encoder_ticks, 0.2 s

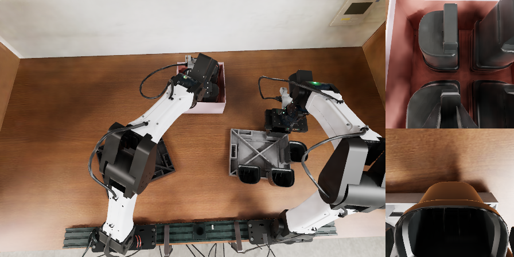R joints -8 107 76 -59 0 1, 339 -297 84, -2 0 -100, -14 -99 0, 95. L joints -31 127 105 -35 -17 -24, 502 4 125, 59 -2 -81, -3 -100 0, 11. Camera 66 22 794, 37 -1 -93, -4 -100 -1
1958,3265,2916,1379,2052,2054,95,1690,3494,3237,1653,1851,1775,11

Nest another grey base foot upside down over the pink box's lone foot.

1958,3265,2916,1379,2052,2054,95,1689,3528,3243,1654,1851,1774,0
